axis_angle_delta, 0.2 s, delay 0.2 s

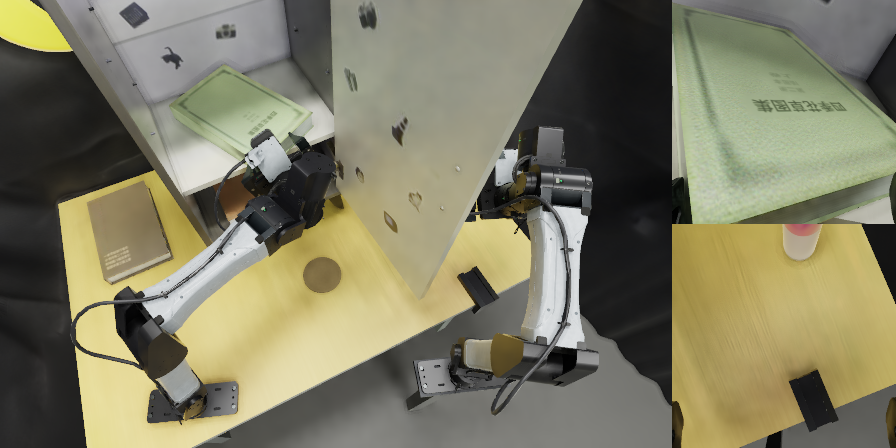R 272 -356 303, 45 0 -89, -3 -100 -2, 98. L 398 69 372, 93 33 -17, 37 -87 34, 97. Camera -122 -19 971, 50 -3 -87, -10 -100 -2

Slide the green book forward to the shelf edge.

right position: 0.0 0.0 0.0; gripper: 9.8
left position: -0.6 -2.1 0.1; rotation: -0.66 -0.09 -0.74 4.7; gripper: 9.6
